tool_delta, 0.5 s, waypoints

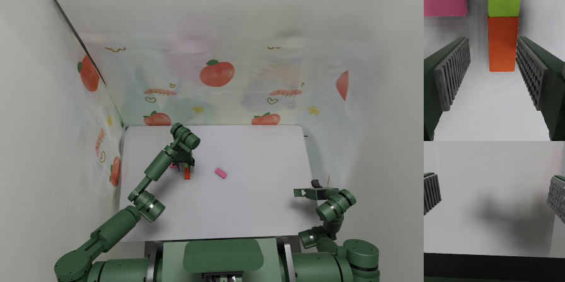R 429 1142 293, -4 95 31, 100 2 7, 85. L -142 1218 427, 0 99 -14, 100 0 -2, 40. Camera 1271, 0 90 43, 100 0 0

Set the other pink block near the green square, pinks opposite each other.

L538400501500508500502
